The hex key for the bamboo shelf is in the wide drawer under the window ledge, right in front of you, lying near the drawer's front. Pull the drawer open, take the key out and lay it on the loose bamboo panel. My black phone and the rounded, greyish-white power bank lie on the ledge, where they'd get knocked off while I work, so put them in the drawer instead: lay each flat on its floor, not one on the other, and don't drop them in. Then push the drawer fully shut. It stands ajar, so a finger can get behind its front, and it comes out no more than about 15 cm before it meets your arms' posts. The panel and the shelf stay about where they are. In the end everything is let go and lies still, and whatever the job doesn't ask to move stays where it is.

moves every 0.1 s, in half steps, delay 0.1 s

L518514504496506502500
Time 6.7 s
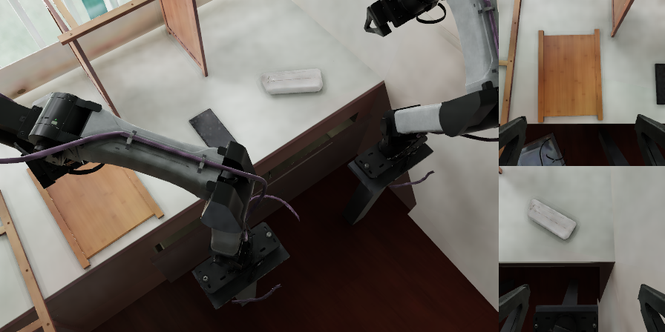C565 R575679421474588539581498558090 L419677340473587541581498558090

L538528507495512504500
L560538509493518507500
L571530511493524515500
L568524512493524519500
L564526511492526521500
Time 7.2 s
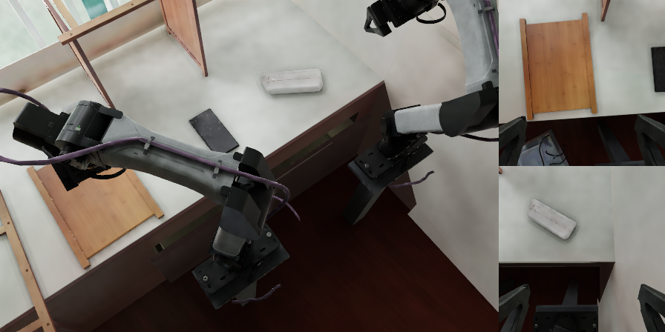C565 R575679421474588539581498558090 L429686341478589539586499551090

L561534512491526518500
L556536511492524516500
L558536512492524516494
L558536512492524516494
L558534512492522516500
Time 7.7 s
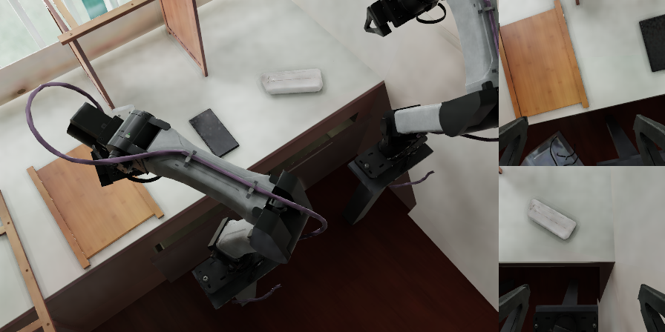C565 R575679421474588539581498558090 L443696344479590537593508535086

L558536510492522516500
L558538510492520516500
L556538509493518515500
L556538509494516513495
L556538509494516513495
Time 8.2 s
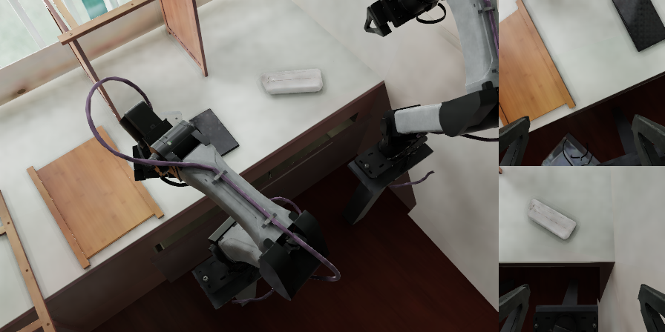C565 R575679421474588539581498558090 L458705347480591536598516514084

L555538510493514512500
L555540510494514510500
L553542509495512511500
L551540508495510511500
L553540509497510512500
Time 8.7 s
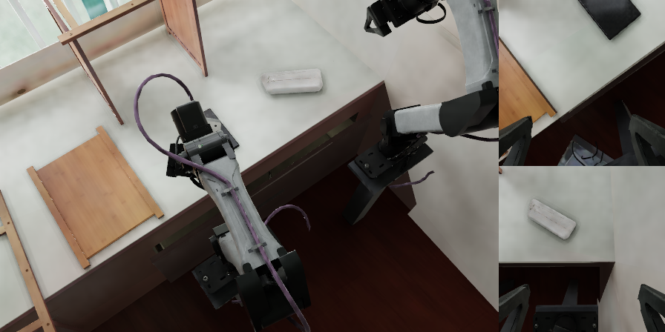C565 R575679421474588539581498558090 L473716349482593533597521493081

L551538513497508512500
L549540512498506511500
L548540513498506511494
L552542515498506511494
L551542517498508511500
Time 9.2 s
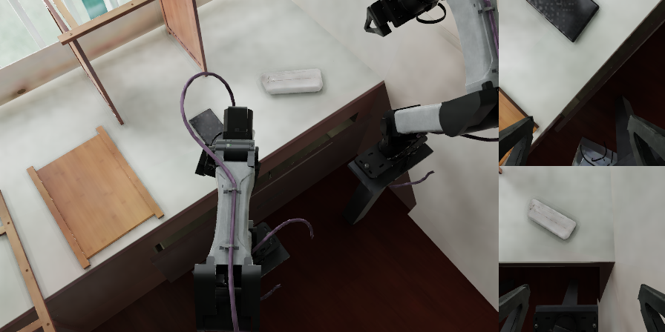C565 R575679421474588539581498558090 L487725351482593531593526475077

L552542518499508509500
L554542519502510508500
L554540519502510508500
L557542521502512508500
L556544523500512507500
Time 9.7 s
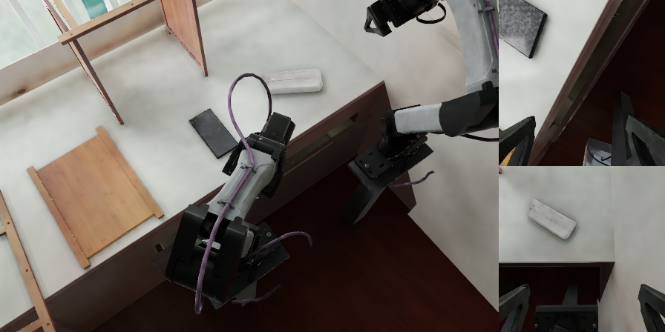C565 R575679421474588539581498558090 L500736353482594527587529459075

L556544523501514506500
L549552523501516506495
L544560525500518507495
L537564523500520507500
L525570525500522507500
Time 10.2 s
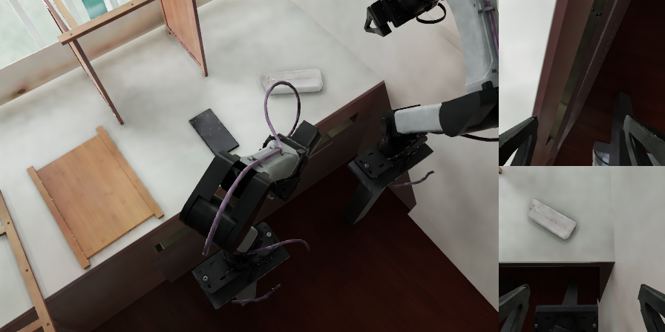C565 R575679421474588539581498558090 L511748355481595525579530446071

L515574526501526506500
L506576525500526504500
L503578525500528504500
L503576530501528503500
L501572529502526501500
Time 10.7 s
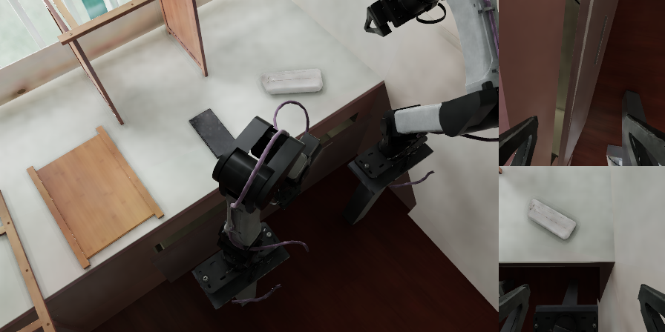C565 R575679421474588539581498558090 L513764357480595523568530433071

L506550525503520499500
L506540525504518498500
L507534523504514498500
L499536516502512501500
L496534510499510502500
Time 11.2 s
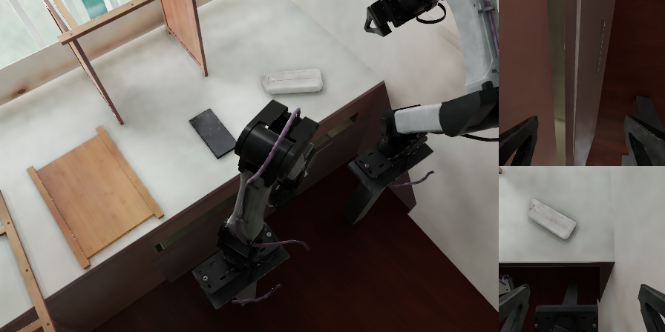C565 R575679421474588539581498558090 L513775360482595525560531426071

L496528510499508502500
L496522507500506500500
L497520505
L497520505499504502500
L494522501496504502500
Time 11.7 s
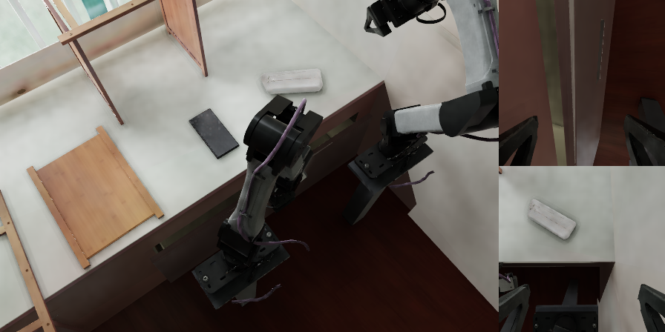C565 R575679421474588539581498558090 L513780362483595527556532424071

L493520500496504502500
L495512504
L500506504
L501504503
hold
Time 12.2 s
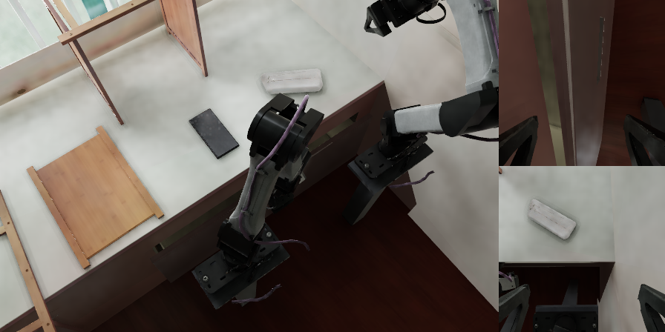C565 R575679421474588539581498558090 L512782362483595527555532423071

L498504499
L498504499
hold
hold
L498500496
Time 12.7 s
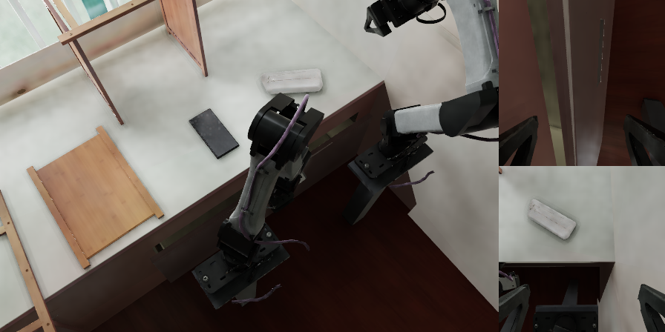C565 R575679421474588539581498558090 L512782363483595527555532422071

L498500496
L498500496
hold
hold
hold
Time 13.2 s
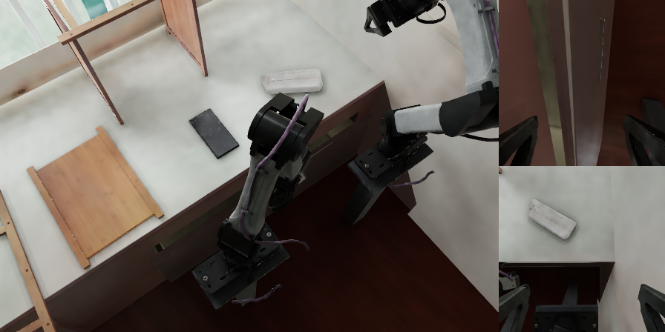C565 R575679421474588539581498558090 L512782362483595526555531422071

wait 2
L496514507
L492526514
L492540514
L499544516
L510542518507502497500
L512542519508502495500
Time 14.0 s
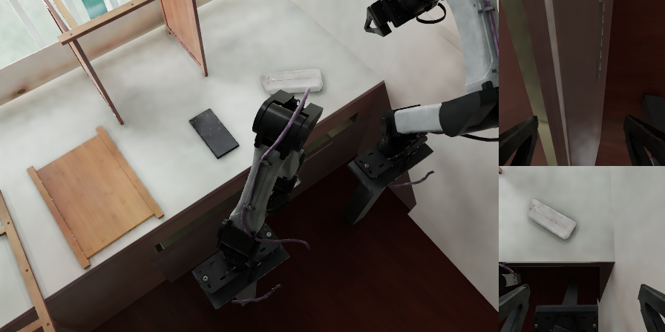C565 R575679421474588539581498558090 L509789361480596522555529422071

L518526513507502493500
L521512504506502494500
L529500487503502492500
L534498472500500493500
L543496449496500491500
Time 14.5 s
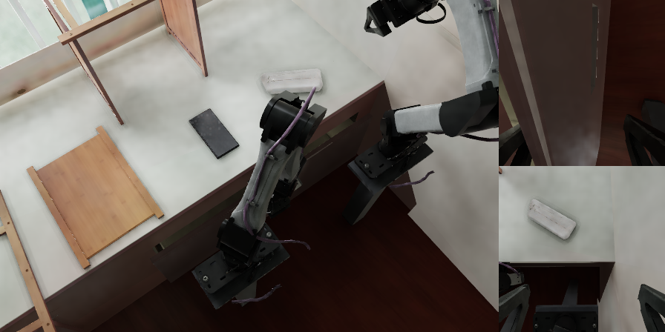C565 R575679421474588539581498558090 L511793362481595523555530422071

L556494431491500488500
L569494411484502483500
L579494396478502479500
L581494392474502477500
L581494392474498474500
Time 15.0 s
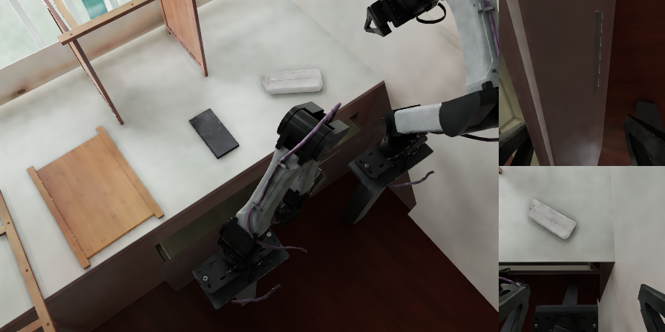C565 R575679421474588539581498558090 L518792354480595526553532422071

L579494396474496474500
L574492395471496475500
L566494404473494476500
L560494415473494479500
L553494425475494480500
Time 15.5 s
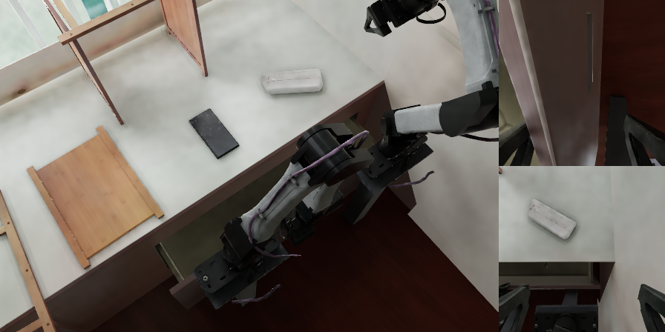C565 R575679421474588539581498558090 L527791340486597520554524419071

L550494430477496481500
L549494432476496483500
L548494431474498484500
L542494439476498485500
L539496444474500484500
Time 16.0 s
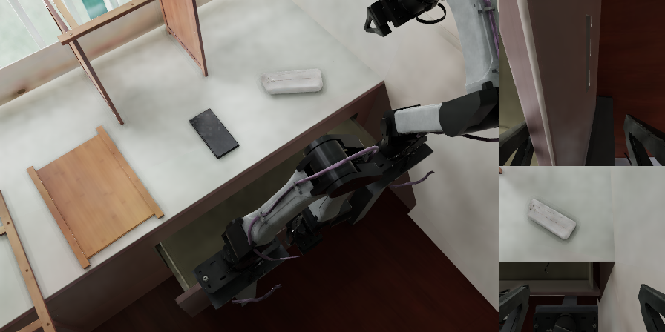C565 R575679421474588539581498558090 L531791335488598519557522421071

L532496456473500483500
L523494470473502483500
L509492489473502483500
L496490507476502483500
L494478510482504487500
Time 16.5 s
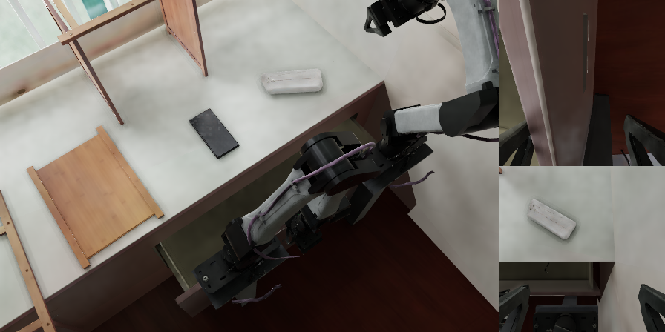C565 R575679421474588539581498558090 L531790335491599513558516420071

L496466514492506490500
L504432512497510493500
L501406510498508496500
L496414518496506500495
L488440523493504503495
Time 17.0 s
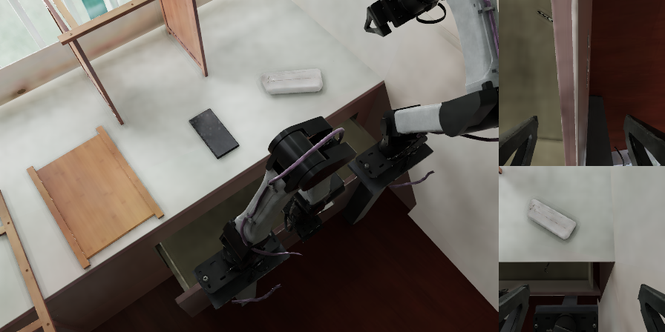C565 R575679421474588539581498558090 L532780340499600510559508420070

L491474537487504506487
L501488555486506503489
L516492566488508500494
L517498567488508500489
L517500560488510500489
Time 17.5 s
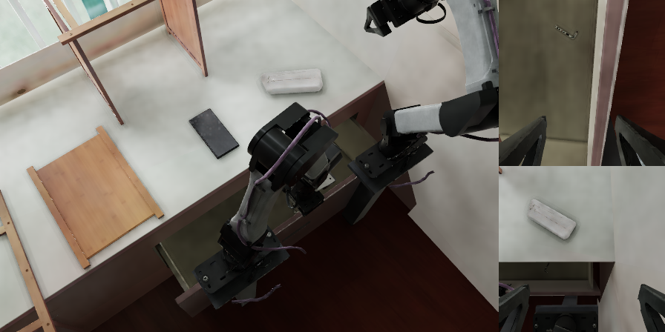C565 R575679421474588539581498558090 L534774353500600506561505421054

L515500556487508499494
L511500535489508498500
L508500526491508499489
L507502519490506501489
L510502522491504499494
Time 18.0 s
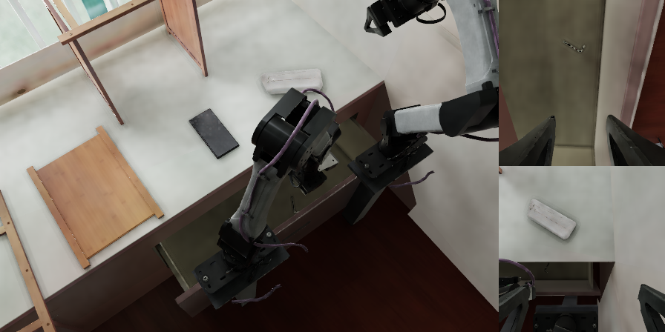C565 R575679421474588539581498558090 L537774364501600502559501419039

L510500525492504497500
L506500518494504499500
L504500512493504500500
L505502508493502500500
L506502509494502499500
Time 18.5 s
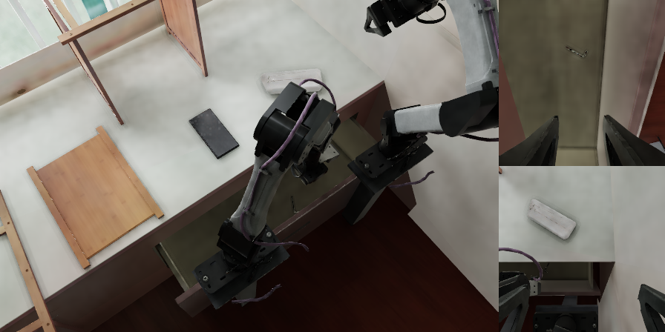C565 R575679421474588539581498558090 L538774370502600500558499419036

L505502510
L505500510
L506500506
L504500500
L502502497
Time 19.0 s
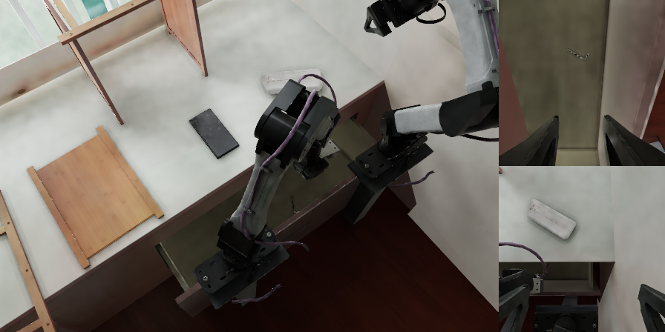C565 R575679421474588539581498558090 L539774372503600499558498419036

L502502497
L502502497
L502502497
L504502498
hold
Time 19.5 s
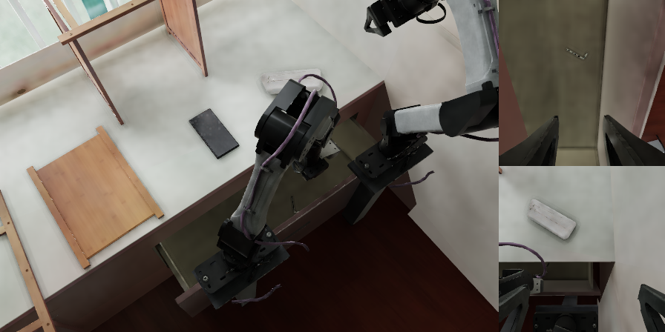C565 R575679421474588539581498558090 L539774372503600498558497418036

hold
hold
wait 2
L498524499500494500500
L497546501501488503500
L497572501503480502492
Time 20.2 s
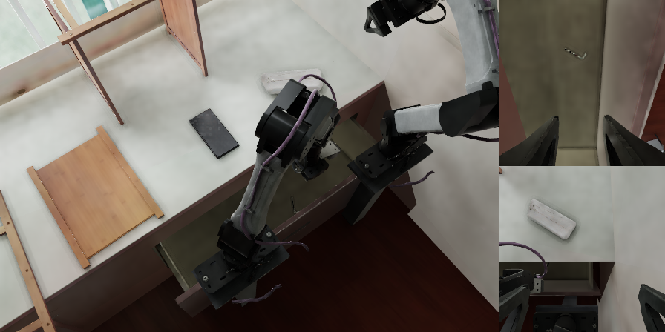C565 R575679421474588539581498558090 L539776371502600497558496419036

L498584503506474501492
L501582510512472500500
L500584512512474500500
L500586512512478500500
L501584514512480500500
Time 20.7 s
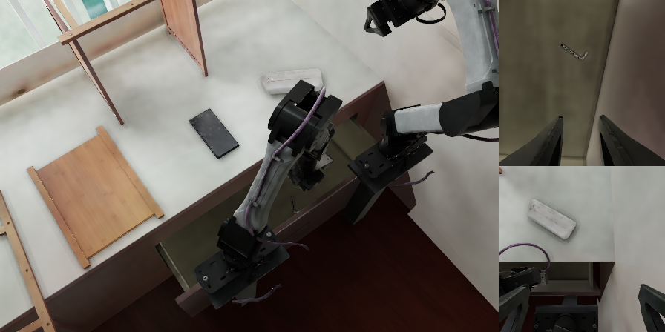C565 R575679421474588539581498558090 L537792370501600495567496426029

L505582519512484500500
L510580525514488499500
L511578523514490497500
L507574519513478498500
L504570517510462499500
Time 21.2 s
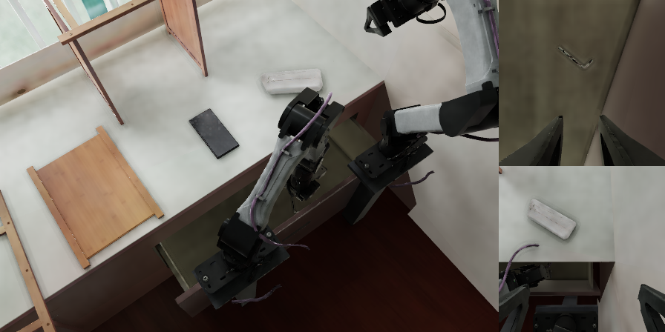C565 R575679421474588539581498558090 L537810370501600496573497431029

L505556519510452499500
L505546519510444499500
L501536517509442501500
L499536513506440501500
L495536511506440501500
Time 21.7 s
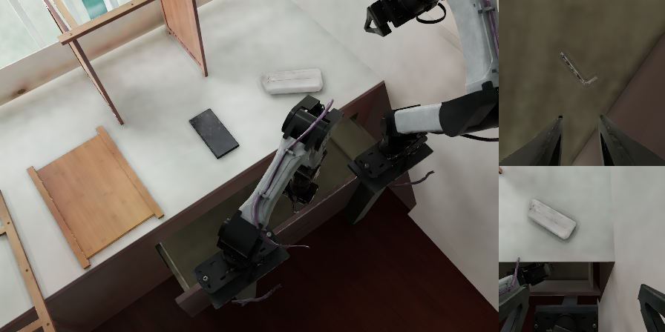C565 R575679421474588539581498558090 L538821371502600498588497453029

L495538509506438501500
L494536506505442503500
L493530507505446503500
L495524509505454503500
L493514507505466503500
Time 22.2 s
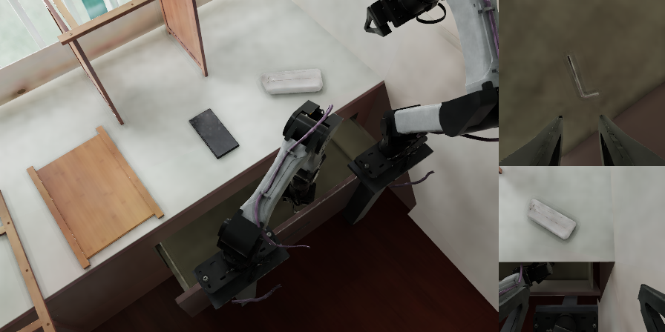C565 R575679421474588539581498558090 L538828372502600499598498482029

L491514506505470503500
L490516505505470503500
L490520505505468503500
L488522504503468502500
L488516504503474502500
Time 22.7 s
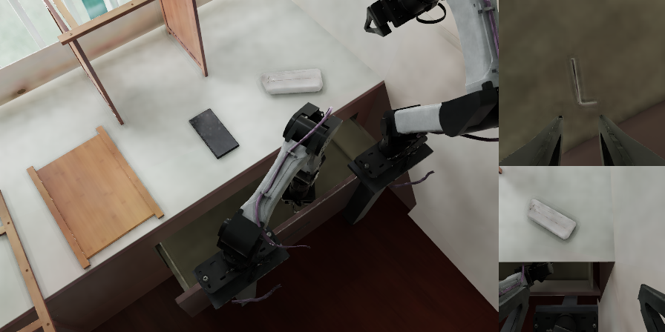C565 R575679421474588539581498558090 L538831372503600500600497499029

L490510505505482503500
L491504504505488503500
L492502505505492503500
L491502504502494504500
L491502504502494504500
